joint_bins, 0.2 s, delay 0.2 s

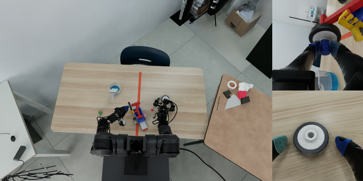R joints 13 8 -13 38 26 -15 14, 361 -220 20, 83 -26 -50, -29 -96 0, 86. L joints 5 -18 10 60 62 23 -55, 266 76 121, 62 -78 -8, -24 -10 -97, 17. Camera -41 -6 1324, 35 1 -94, 2 -100 -1

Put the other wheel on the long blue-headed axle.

131 128 128 123 128 129 130 237 128 128 128 128 128 128 128 0
